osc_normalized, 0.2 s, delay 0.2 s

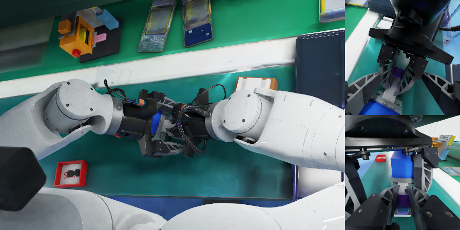R 295 103 50, 10 91 -41, 99 -11 1, 18. L 284 79 56, 14 -49 -86, -96 -27 0, 78. Camera 19 -339 817, 32 48 -82, 17 -88 -45

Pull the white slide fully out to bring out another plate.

[0.000, 0.000, 0.000, 0.000, 0.000, 0.000, 1.00, 0.001, 0.010, -0.017, 0.000, 0.000, 0.000, -1.00]
